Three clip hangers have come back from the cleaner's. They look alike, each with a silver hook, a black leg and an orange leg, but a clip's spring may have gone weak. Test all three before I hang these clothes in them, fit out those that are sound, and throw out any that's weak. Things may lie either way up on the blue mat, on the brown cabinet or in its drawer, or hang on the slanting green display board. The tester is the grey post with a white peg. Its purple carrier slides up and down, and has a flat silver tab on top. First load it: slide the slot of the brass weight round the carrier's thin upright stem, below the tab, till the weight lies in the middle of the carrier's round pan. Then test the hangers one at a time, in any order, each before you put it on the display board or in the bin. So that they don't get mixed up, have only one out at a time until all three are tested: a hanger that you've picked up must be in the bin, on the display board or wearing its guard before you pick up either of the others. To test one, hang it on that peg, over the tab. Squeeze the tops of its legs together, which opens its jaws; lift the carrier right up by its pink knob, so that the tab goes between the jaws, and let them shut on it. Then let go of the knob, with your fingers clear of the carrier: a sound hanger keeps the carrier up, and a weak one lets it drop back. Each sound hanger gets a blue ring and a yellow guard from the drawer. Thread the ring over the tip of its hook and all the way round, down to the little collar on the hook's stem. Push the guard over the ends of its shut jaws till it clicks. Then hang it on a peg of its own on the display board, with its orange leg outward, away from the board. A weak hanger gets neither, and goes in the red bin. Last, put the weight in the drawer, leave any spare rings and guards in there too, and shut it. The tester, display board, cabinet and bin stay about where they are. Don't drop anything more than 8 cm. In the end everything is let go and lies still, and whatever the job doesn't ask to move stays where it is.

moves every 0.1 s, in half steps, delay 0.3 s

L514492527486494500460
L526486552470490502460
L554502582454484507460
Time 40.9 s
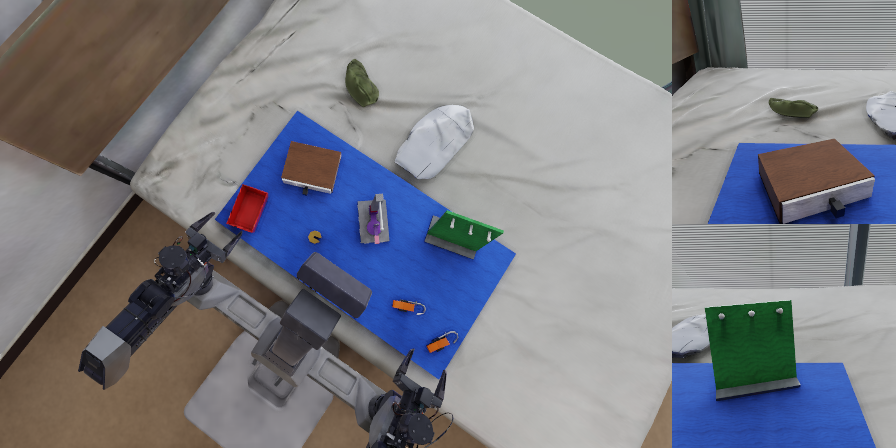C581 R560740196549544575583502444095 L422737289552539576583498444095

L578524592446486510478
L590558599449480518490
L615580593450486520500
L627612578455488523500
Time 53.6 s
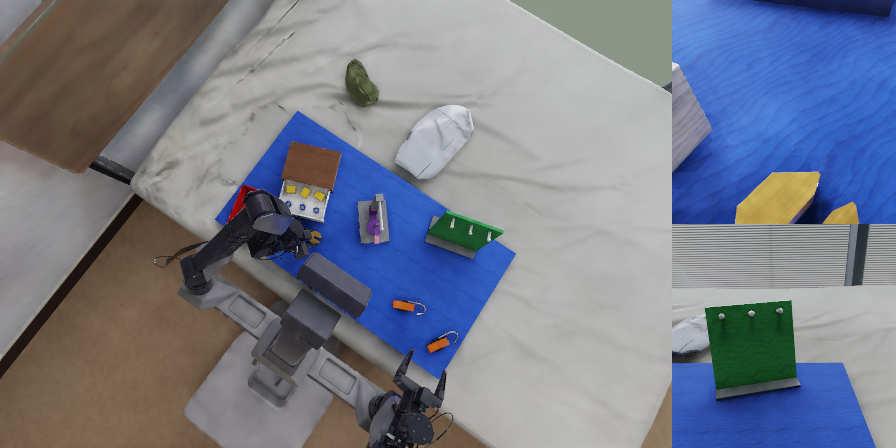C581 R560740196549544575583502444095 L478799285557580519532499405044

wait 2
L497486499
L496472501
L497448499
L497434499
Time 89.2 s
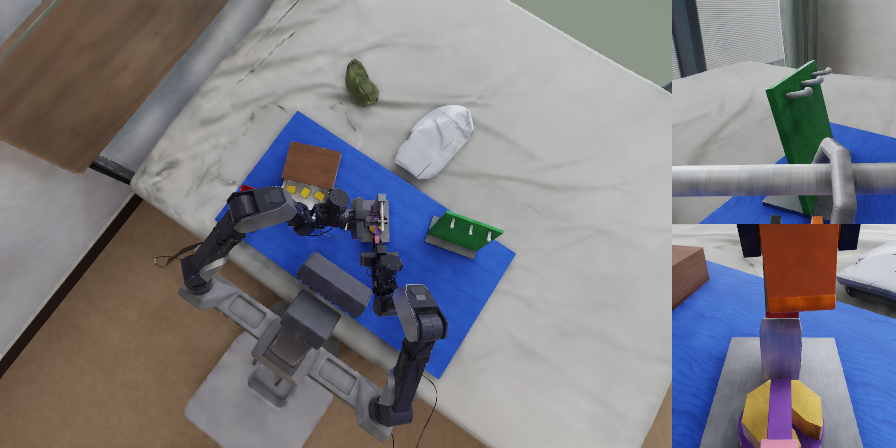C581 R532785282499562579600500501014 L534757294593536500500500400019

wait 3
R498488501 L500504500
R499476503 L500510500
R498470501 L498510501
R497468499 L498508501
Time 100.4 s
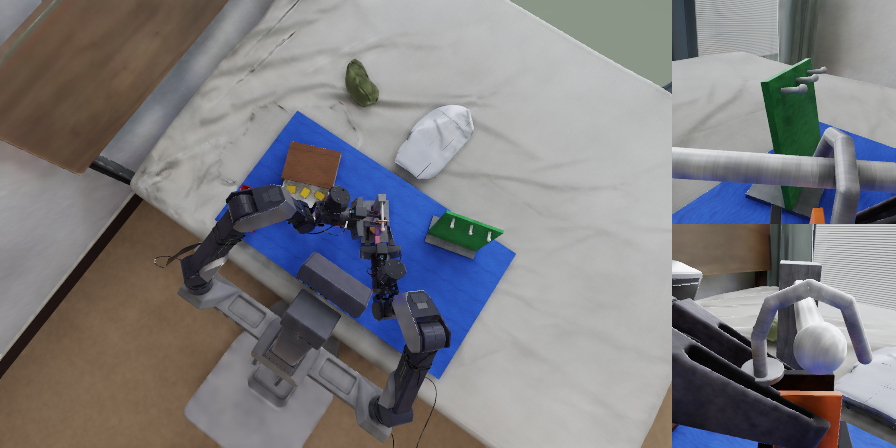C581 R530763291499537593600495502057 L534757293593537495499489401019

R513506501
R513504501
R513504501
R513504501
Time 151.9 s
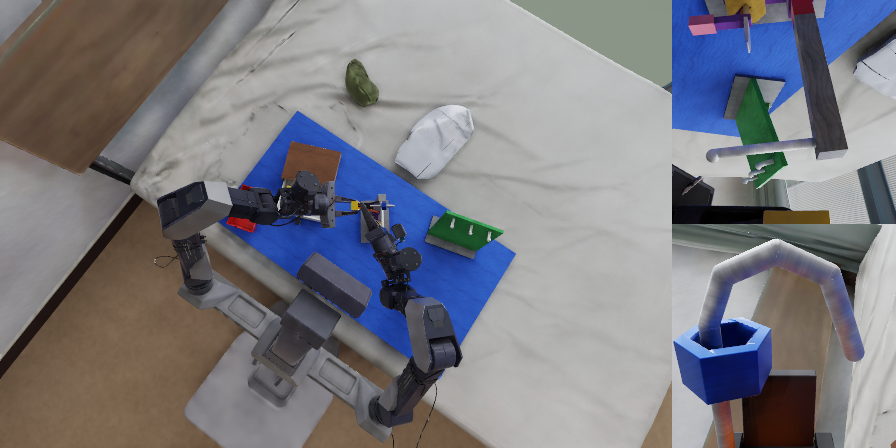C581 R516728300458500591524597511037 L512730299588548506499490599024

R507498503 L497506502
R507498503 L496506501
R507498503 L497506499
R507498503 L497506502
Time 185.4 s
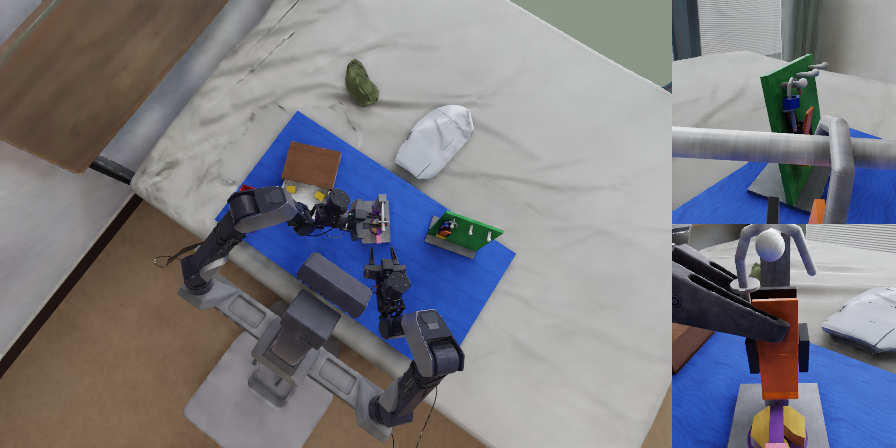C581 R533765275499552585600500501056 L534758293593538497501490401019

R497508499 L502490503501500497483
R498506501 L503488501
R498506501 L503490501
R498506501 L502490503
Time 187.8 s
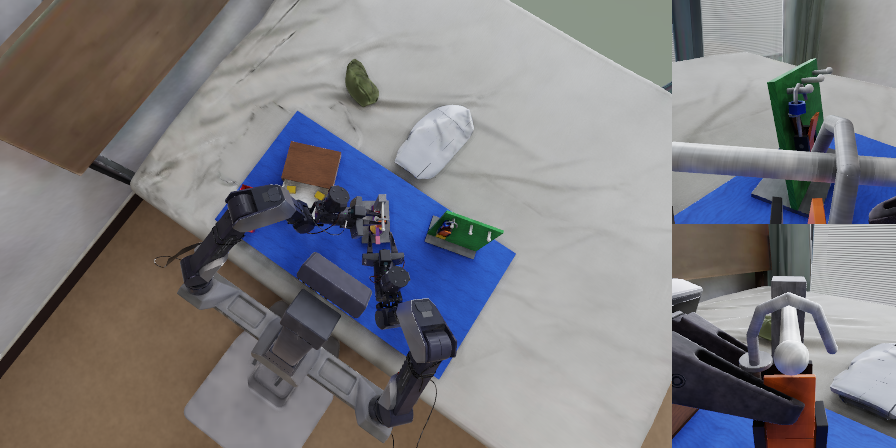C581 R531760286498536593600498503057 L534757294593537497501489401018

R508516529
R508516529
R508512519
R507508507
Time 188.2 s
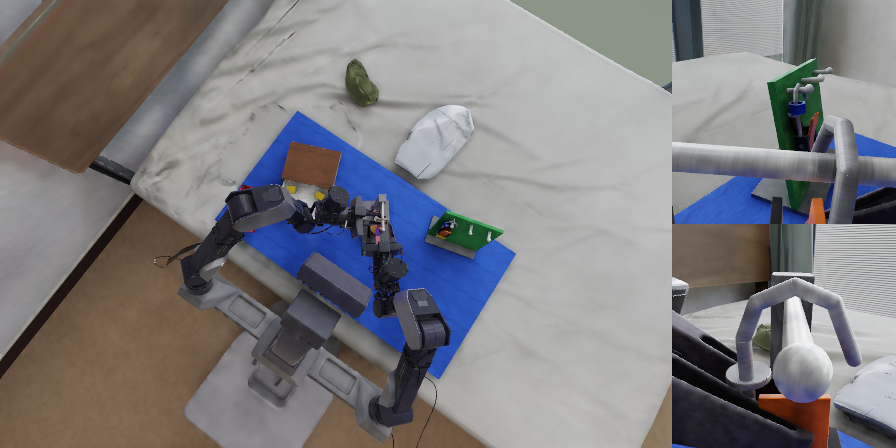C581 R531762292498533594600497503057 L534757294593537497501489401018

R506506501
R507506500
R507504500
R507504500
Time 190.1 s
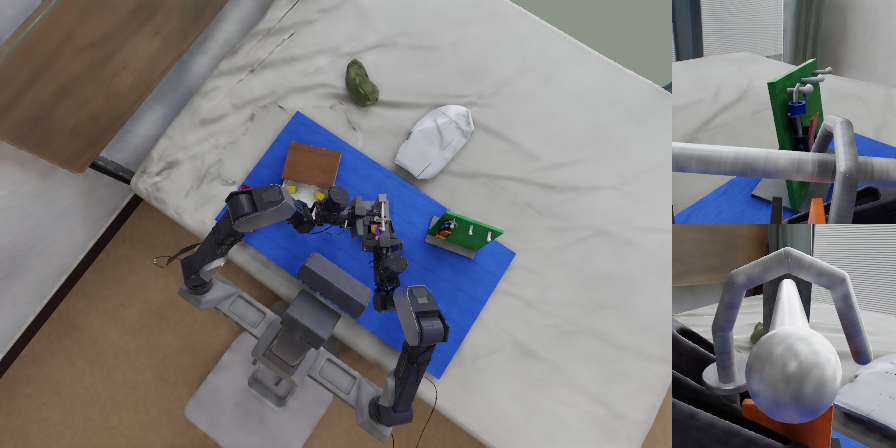C581 R532764295499534594600497503057 L534757294593537497501489401018

R502502499502500499460
R502502499502500499460
R499502498500500500460
R496502498498500501464
R496500498498500501464
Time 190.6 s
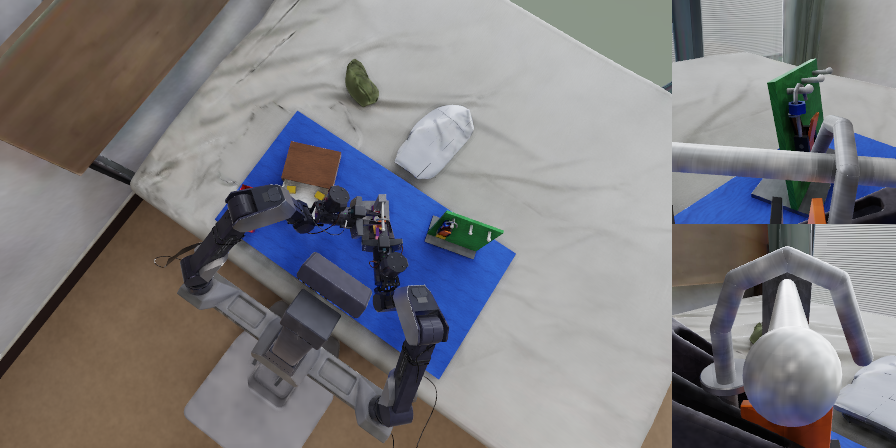C581 R532764296499533594600496502041 L534757294593537497501489401018

R496500498500498500464
R494500499
R496500498
R496500498
R496500498
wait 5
L500500500500500500535
L500500500500500500535
L501500502501498502528
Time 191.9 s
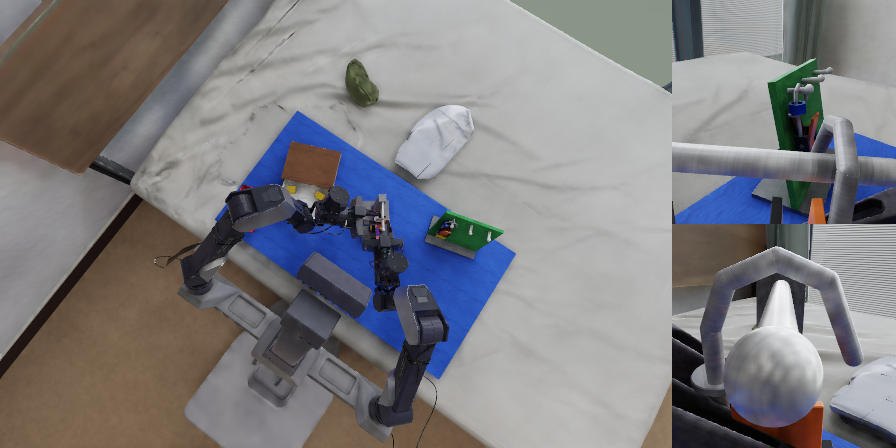C581 R533764296500533595600496502037 L534757294593537497501489401018

L499500506500498500508
hold
L499506498
L498506497
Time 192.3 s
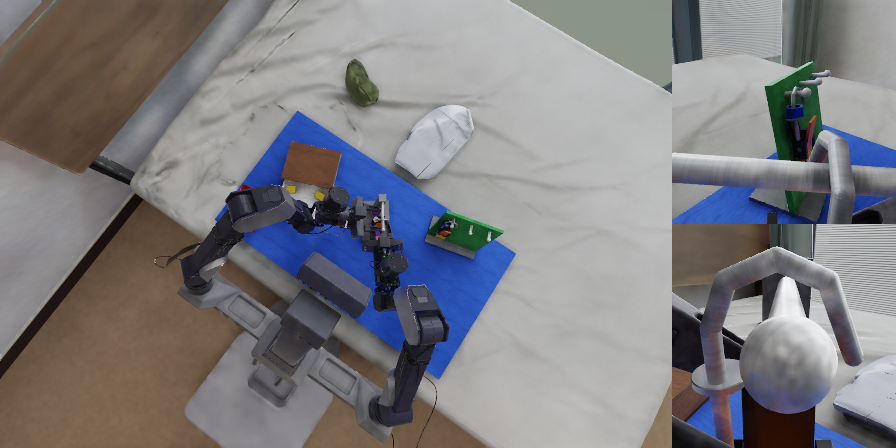C581 R532764295498533594600497503037 L534756293593537497501490401051

L498508497
L498508497
L472496498
L446486499
R500488500 L415476503501502504500
R499476496 L400468506505502507500
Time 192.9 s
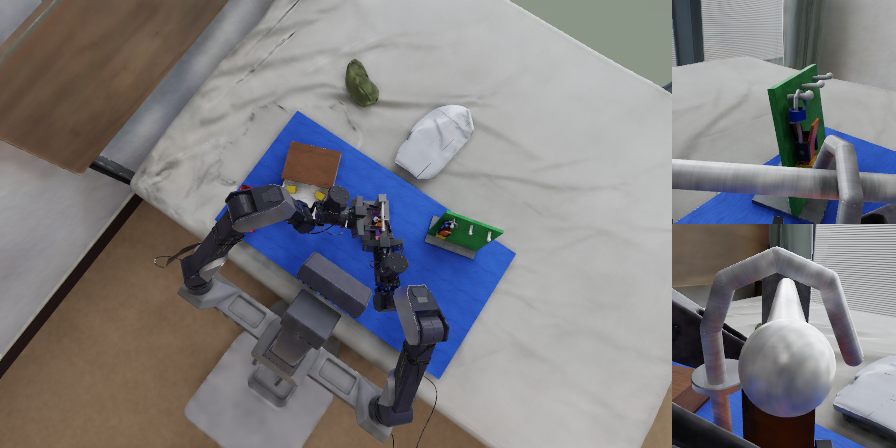C581 R532764295498533594600497503037 L534756294593536497501490401052

R502476472496502501490 L398498521520514522500
R502476450496502501490 L405526534534526539500
R498484433494498502490 L405548549535532547500
R497488429494498502490 L406550550531536544500
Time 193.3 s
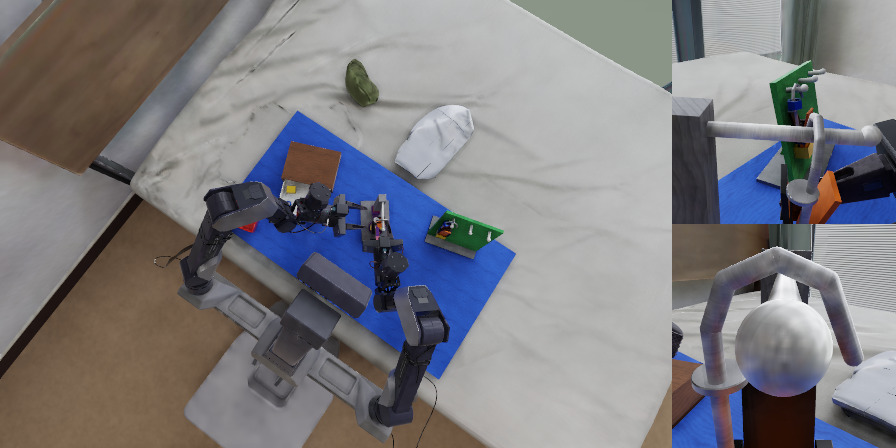C581 R533764294499535594600496502037 L518753294591540495498494400052

R493484427493496493490 L399558555523542545500
R488478426494492485490 L394568554516546545500
R470470467503480466490 L388572560506548537500
R458466510512472450490 L380582556495550532500
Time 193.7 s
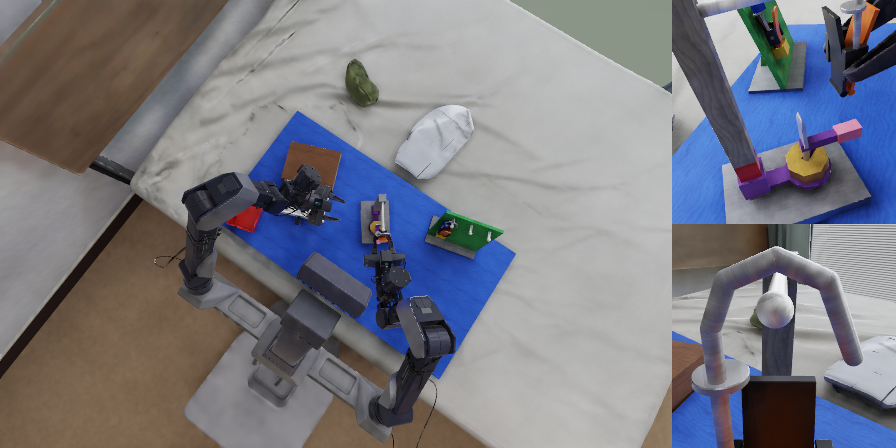C581 R533763282500540592600495503037 L499762302573567487470514406052

R451466531517470444490 L380584558486544522500
R449468532517472444490 L383582556479540515500
R448476531515472444490 L404570544478528510500
R448472534516472443490 L425558532479518505500
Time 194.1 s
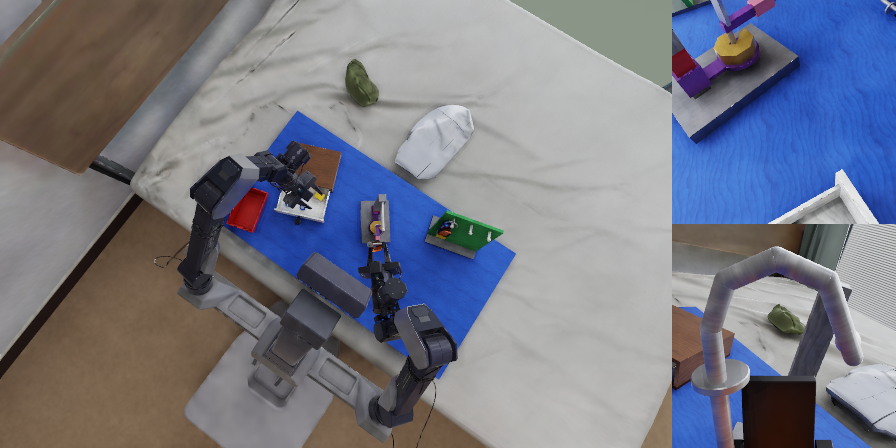C581 R529759276499540592595472514037 L481772311551582472437513423052

R452472536516474443490 L459536514487508502500
R453474537516476443490 L482518502492500503500
R454476539518478441490 L497504495
R455476541518478441490 L499500496
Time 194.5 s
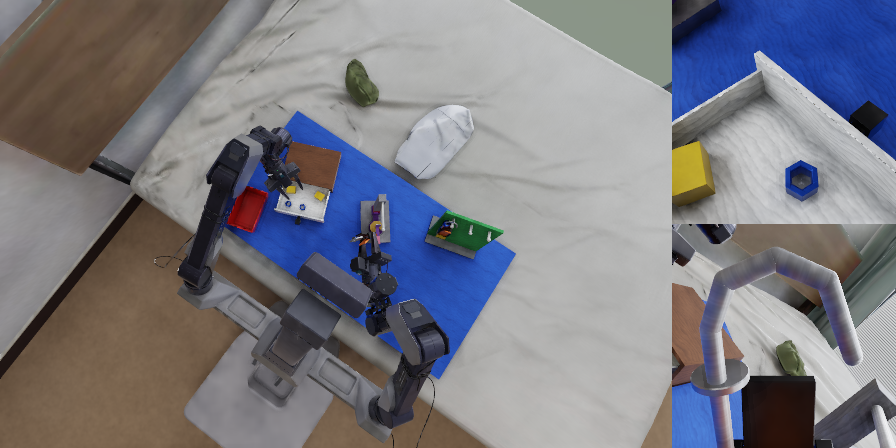C581 R520752283495529596565428525037 L461785322537580452420502440052

R457478544519480443490 L499502496
R460476544521482442490 L499502496
R461478546520482440490 L501500494
R462480548520482440490 L499500496
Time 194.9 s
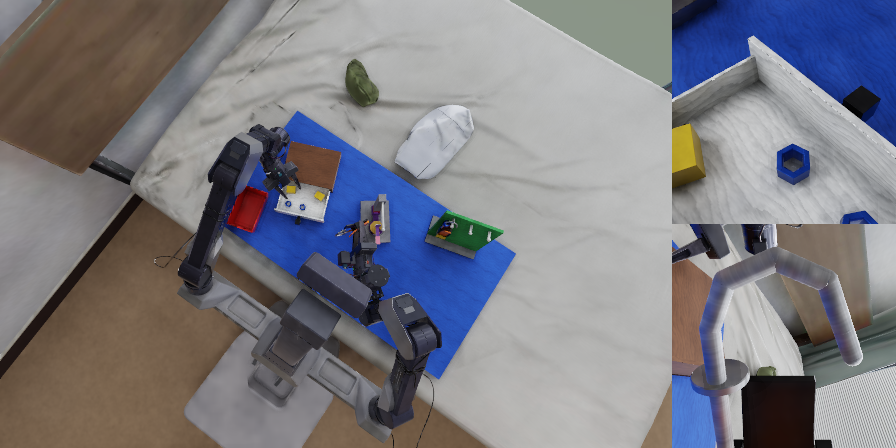C581 R513748291492521597523405522037 L460786322537579451420500440052

R466478550521486442490 L499500496
R467478552522488441490 L499500496
R466480550522488441490 L501500494
R471482549522490444490 L499500496
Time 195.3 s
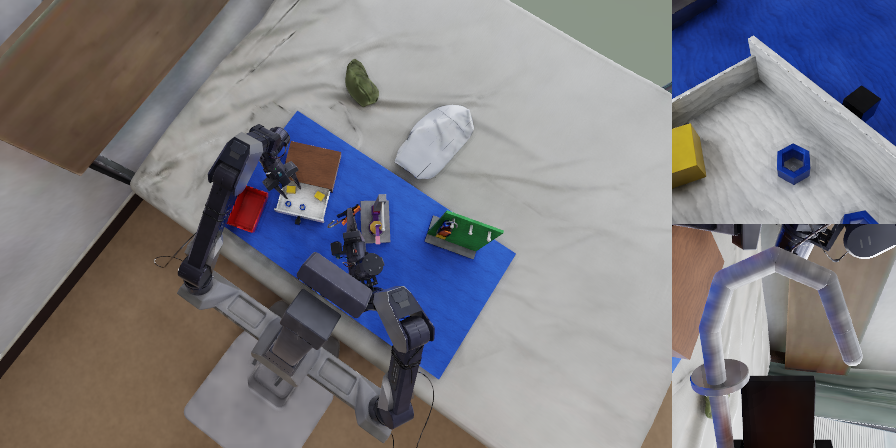C581 R508743300488512599477403509037 L460786322537579451420500440052

R476486539517492457490 L499502496
R480490531512494468490 L499500496
R489494515508496483490 L499500496
R495496506 L499500496
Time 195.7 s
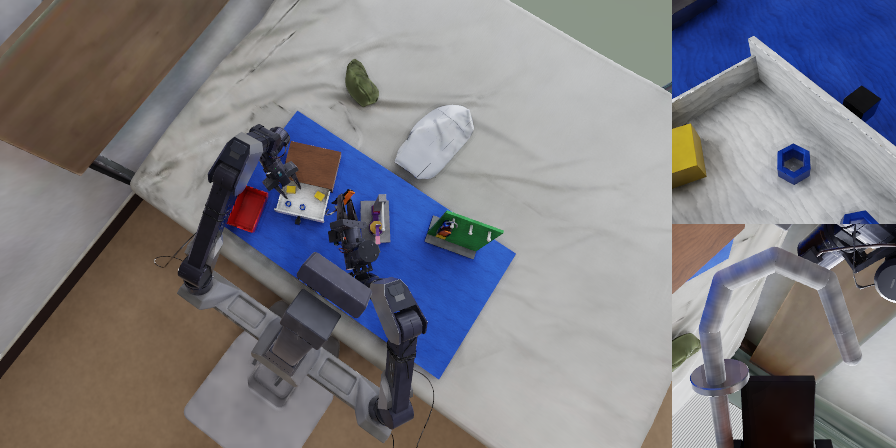C581 R503740310485503599439421493037 L460786322537579451420500440052

L499500496
L499500496
L499502496
R498496501
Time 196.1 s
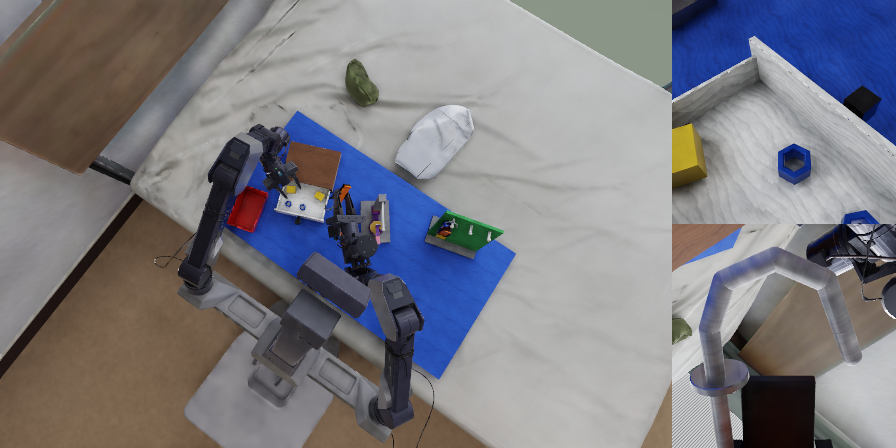C581 R501739312483501599430429489037 L460786322537579451420500440052

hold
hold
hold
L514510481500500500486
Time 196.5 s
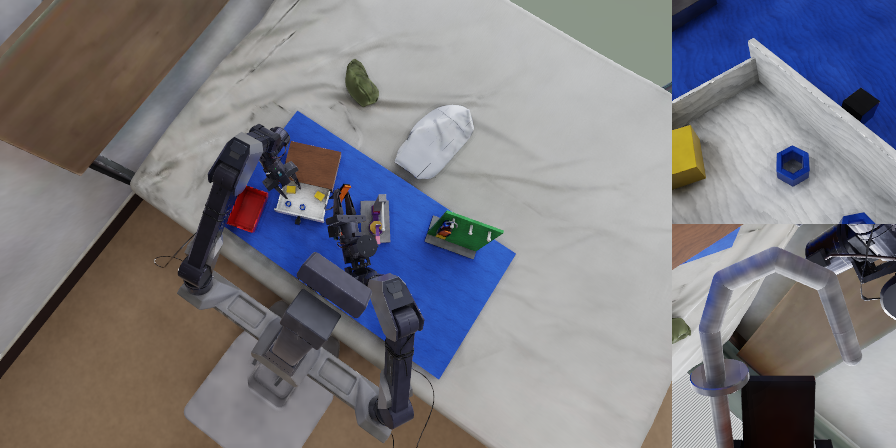C581 R501739313483501599430429489037 L460786322537579451420500440052

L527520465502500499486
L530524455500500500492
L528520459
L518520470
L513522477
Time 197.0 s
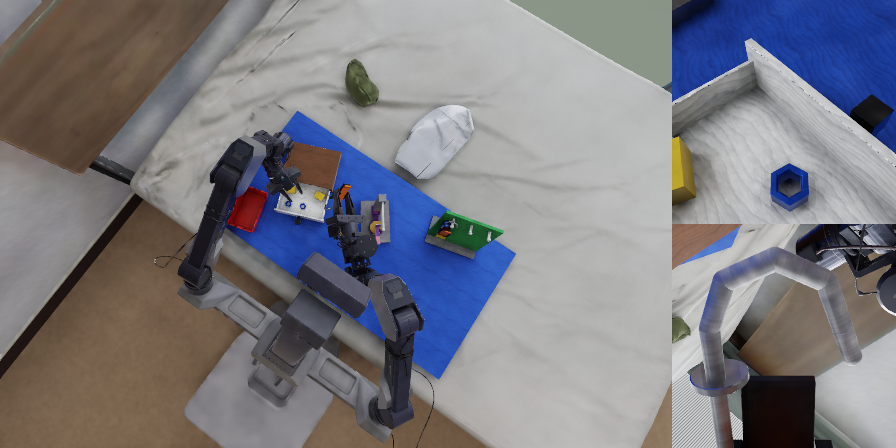C581 R501739313483501599430429488037 L463789318537579451420500440039

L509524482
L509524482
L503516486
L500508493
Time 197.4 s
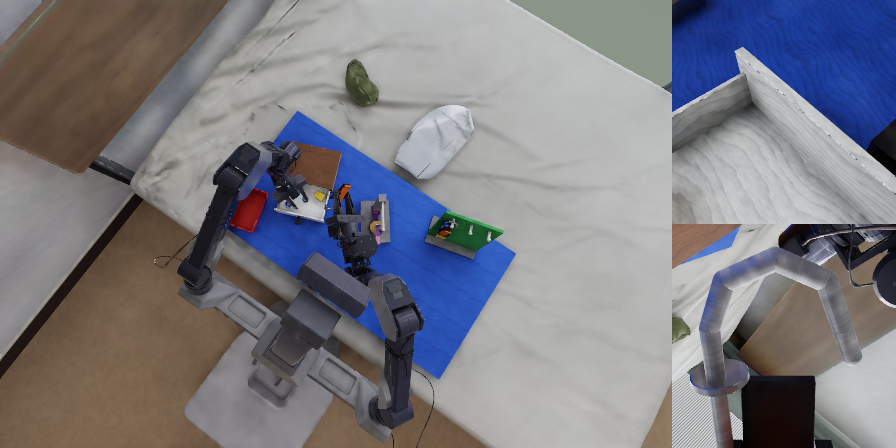C581 R501739313483501599430429488037 L467793313538579452420501440039

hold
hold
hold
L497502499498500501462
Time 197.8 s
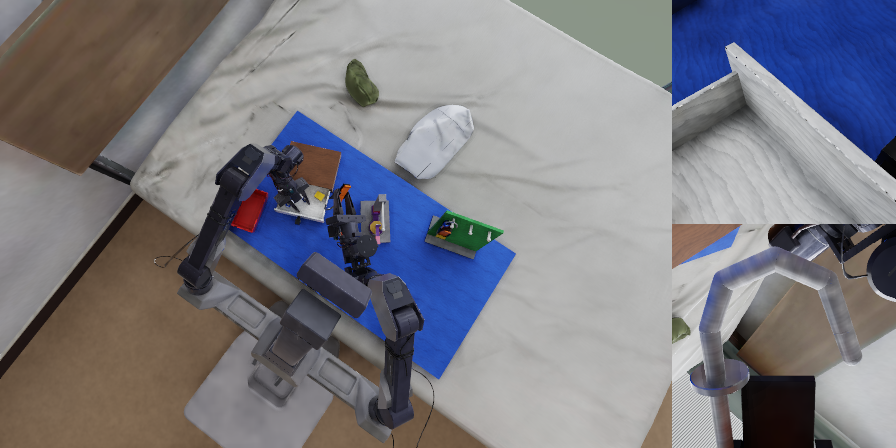C581 R501739313483501599430429488037 L468795311538579451420501440039

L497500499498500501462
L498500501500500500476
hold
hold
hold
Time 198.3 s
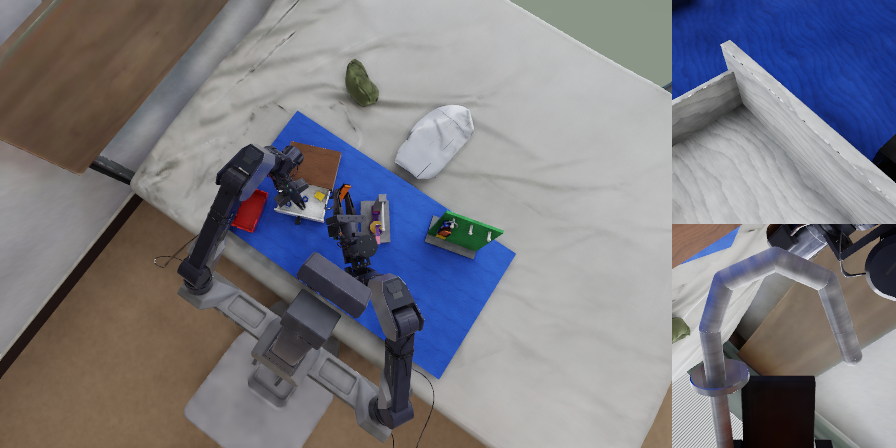C581 R501739313483501599430429488037 L468796311537579451420500440002

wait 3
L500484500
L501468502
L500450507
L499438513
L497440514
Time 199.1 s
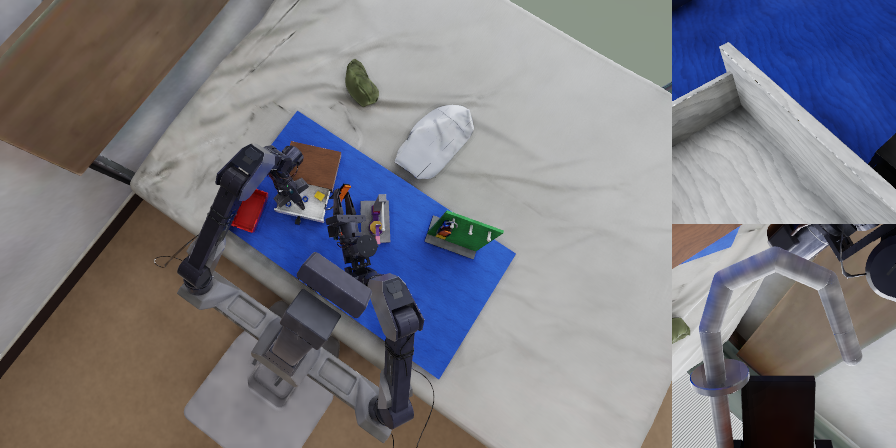C581 R501739313483501599430429488037 L468795310537578450420499440000

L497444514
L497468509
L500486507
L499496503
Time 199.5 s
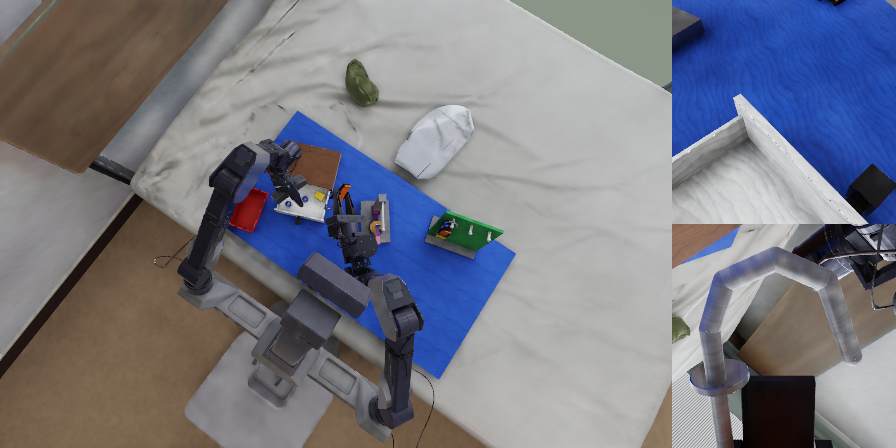C581 R501739313483501598430429488037 L468786311536578449420499441000

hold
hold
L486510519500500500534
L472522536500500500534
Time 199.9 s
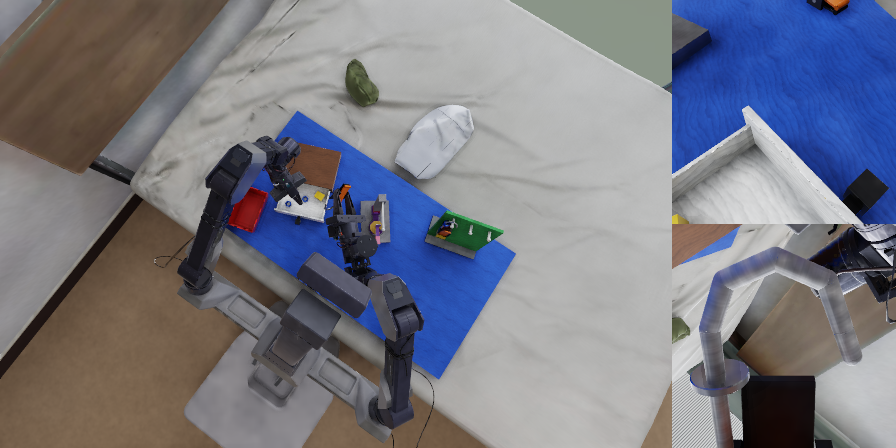C581 R501739313483501598430429488037 L467782312537579450420500441000

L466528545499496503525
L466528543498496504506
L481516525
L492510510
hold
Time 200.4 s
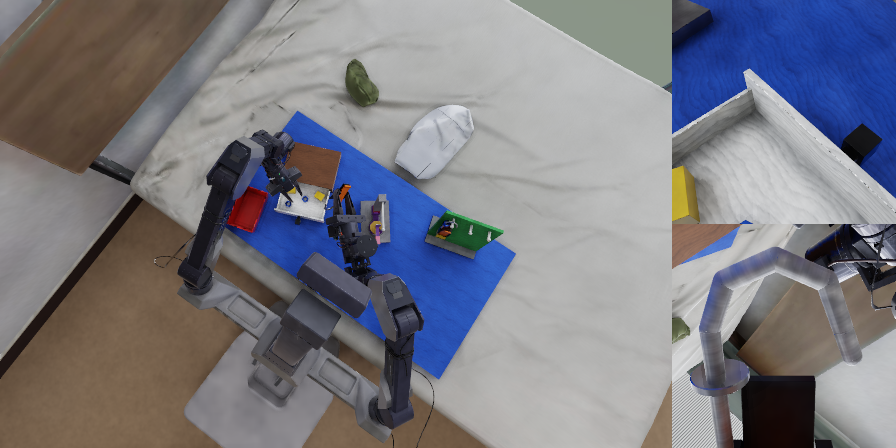C581 R501739313483501598430429488037 L463784317537579451419500441033

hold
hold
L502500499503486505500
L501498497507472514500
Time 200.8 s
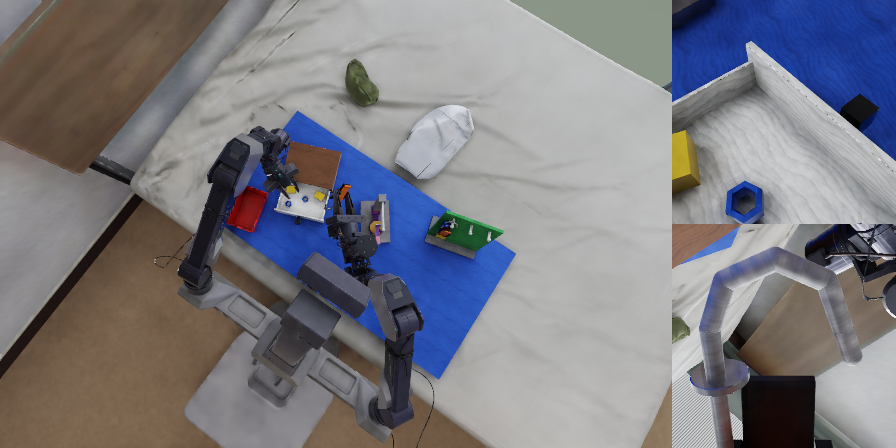C581 R501739313483501598430429488037 L460786321536579451420499439034

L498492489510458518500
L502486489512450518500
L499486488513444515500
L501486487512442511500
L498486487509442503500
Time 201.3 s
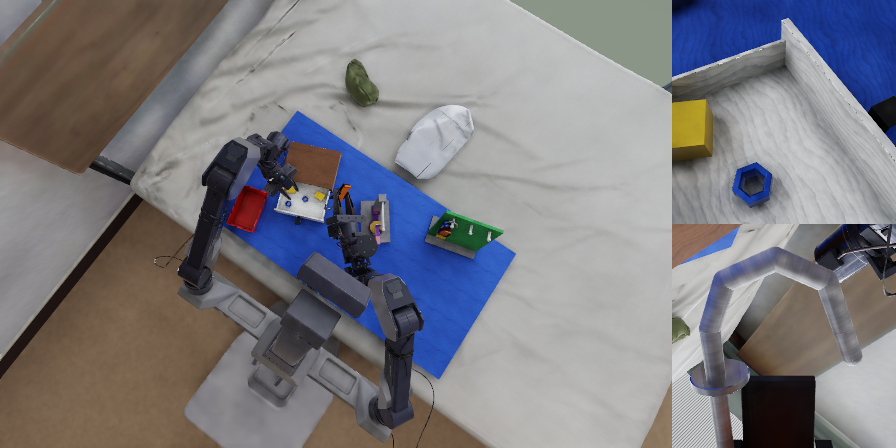C581 R501739313483501598430429488037 L460787320538585463438494422034

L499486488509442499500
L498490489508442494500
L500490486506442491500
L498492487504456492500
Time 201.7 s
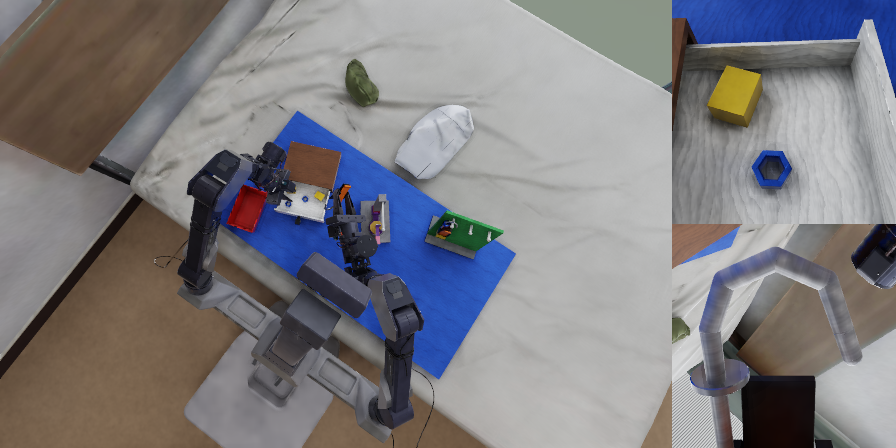C581 R501739313483501598430429488037 L460786319543589487478496403034

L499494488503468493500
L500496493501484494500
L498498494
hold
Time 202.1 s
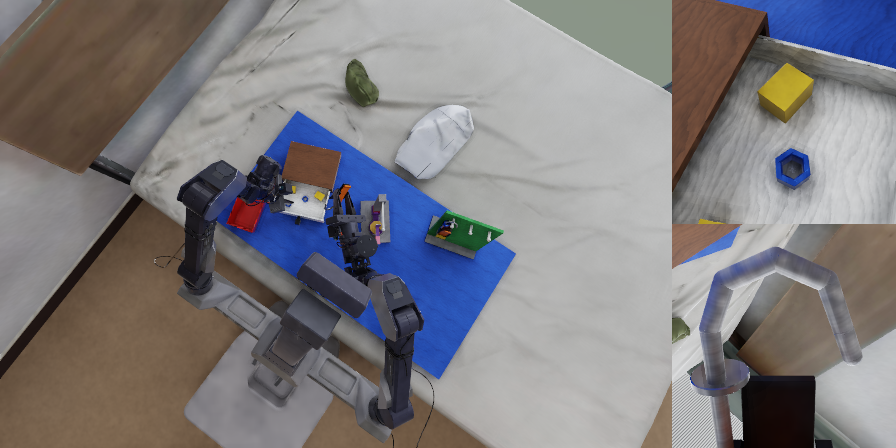C581 R501739313483501598430429488037 L460785318548588505512500401034

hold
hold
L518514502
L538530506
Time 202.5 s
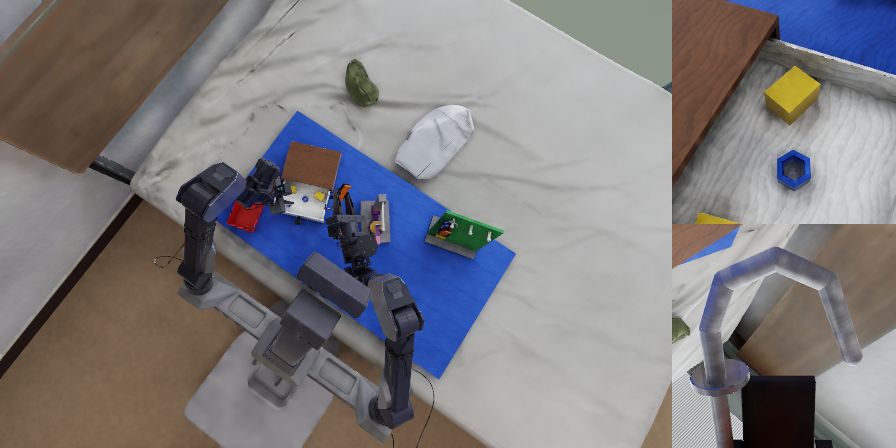C581 R501739313483501598430429488037 L460785318549587509519500402034

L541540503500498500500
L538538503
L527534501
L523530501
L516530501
